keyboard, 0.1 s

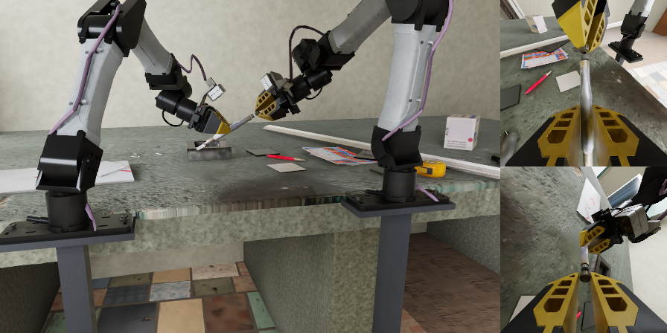R 28 100 1016, -85 52 7, -40 -73 55, 14. L -63 147 1021, 90 43 -8, -8 -2 -100, 15. Camera 265, 0 24 97, 100 0 0

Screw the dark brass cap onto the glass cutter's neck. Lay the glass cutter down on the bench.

R> a2 f1 x5 L> x15
